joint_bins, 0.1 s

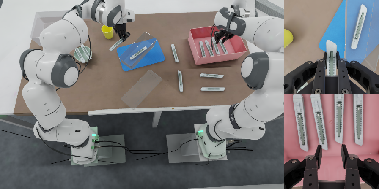R joints -22 5 12 -119 -2 123 -10, 552 -496 115, 0 -1 -100, 5 -100 1, 37. L joints -10 20 -21 -96 9 115 13, 594 136 132, 1 1 -100, -70 -72 -1, 23. Camera -156 20 1026, 37 0 -93, -4 -100 -2

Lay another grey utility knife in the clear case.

126 130 126 129 128 129 120 108 123 134 128 137 131 125 126 1
